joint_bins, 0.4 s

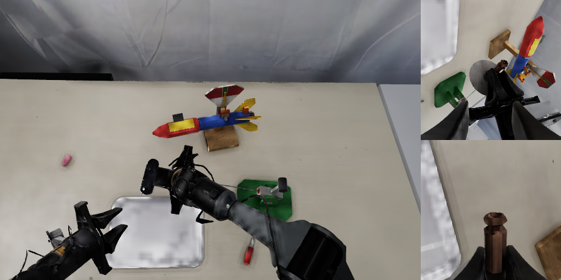R joints 53 111 -83 -17 46 -18, 315 39 139, 43 14 -89, 89 -20 40, 17. L joints -10 35 -18 -54 33 -65, 188 168 204, 68 -54 -49, 68 23 69, 34. Camera -4 -3 926, 48 -5 -88, -2 -100 4

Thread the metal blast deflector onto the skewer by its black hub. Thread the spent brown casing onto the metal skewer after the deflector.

124 121 140 128 121 126 0 128 128 128 128 128 128 89
